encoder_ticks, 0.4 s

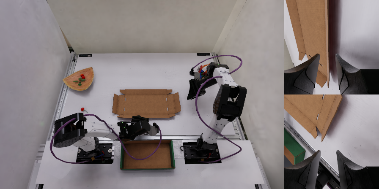R joints -11 108 84 -74 -40 -34, 301 -265 90, 0 64 -77, 37 -72 -59, 35. L joints -77 82 32 -1 -33 35, 178 47 33, 66 -39 -64, -70 -1 -71, 35. Camera -181 18 937, 51 1 -86, 0 -100 -1
1927,3277,2999,1209,1598,1658,35,1176,2977,2411,2042,1671,2447,35

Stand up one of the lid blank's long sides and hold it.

1927,3277,2999,1209,1598,1658,36,1214,3041,2421,2165,1711,2501,36
